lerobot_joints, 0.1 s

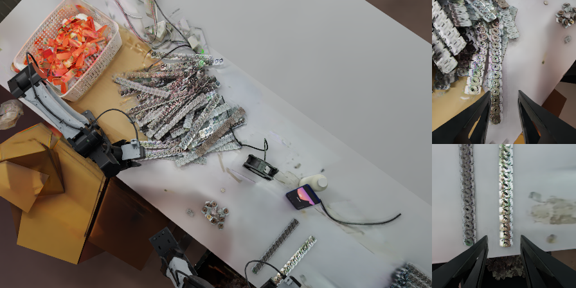R joints -57 110 75 -47 -22 -69, 257 -561 56, 39 9 -92, 22 -97 -1, 52. L joints -81 50 24 -39 -23 -53, 93 93 68, 44 -33 -83, -42 -90 14, 45. Camera 251 -194 1323, 9 13 -99, 83 -56 0
{"right_j1.pos": -57.4, "right_j2.pos": 110.1, "right_j3.pos": 75.1, "right_j4.pos": -47.2, "right_j5.pos": -22.1, "right_j6.pos": -68.6, "right_grip.pos": 53, "left_j1.pos": -81.5, "left_j2.pos": 50.5, "left_j3.pos": 24.3, "left_j4.pos": -38.6, "left_j5.pos": -22.8, "left_j6.pos": -53.2, "left_grip.pos": 46}

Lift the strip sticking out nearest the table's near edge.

{"right_j1.pos": -57.4, "right_j2.pos": 110.4, "right_j3.pos": 75.2, "right_j4.pos": -47.3, "right_j5.pos": -21.9, "right_j6.pos": -68.6, "right_grip.pos": 54, "left_j1.pos": -81.4, "left_j2.pos": 51.5, "left_j3.pos": 24.6, "left_j4.pos": -39.1, "left_j5.pos": -22.3, "left_j6.pos": -53.0, "left_grip.pos": 45}
